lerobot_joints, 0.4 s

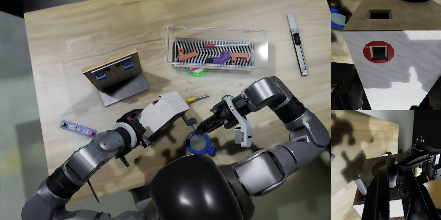R joints -2 -59 -8 -20 16 -68 71, 133 -93 153, -5 89 -45, 10 45 89, 10. L joints -73 65 -46 -38 93 -60 9, 212 6 128, 12 -68 -72, 98 18 0, 60. Camera 100 19 931, 15 -8 -99, -46 -89 0
{"right_j1.pos": -2.4, "right_j2.pos": -59.1, "right_j3.pos": -7.6, "right_j4.pos": -20.3, "right_j5.pos": 16.1, "right_j6.pos": -68.3, "right_j7.pos": 71.4, "right_grip.pos": 12, "left_j1.pos": -72.9, "left_j2.pos": 65.3, "left_j3.pos": -45.7, "left_j4.pos": -37.5, "left_j5.pos": 93.1, "left_j6.pos": -60.5, "left_j7.pos": 8.7, "left_grip.pos": 73}

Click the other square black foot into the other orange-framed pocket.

{"right_j1.pos": -14.0, "right_j2.pos": -58.2, "right_j3.pos": 0.1, "right_j4.pos": -21.9, "right_j5.pos": 14.8, "right_j6.pos": -68.5, "right_j7.pos": 71.9, "right_grip.pos": 0, "left_j1.pos": -72.9, "left_j2.pos": 65.3, "left_j3.pos": -45.7, "left_j4.pos": -37.5, "left_j5.pos": 93.1, "left_j6.pos": -60.5, "left_j7.pos": 8.7, "left_grip.pos": 23}
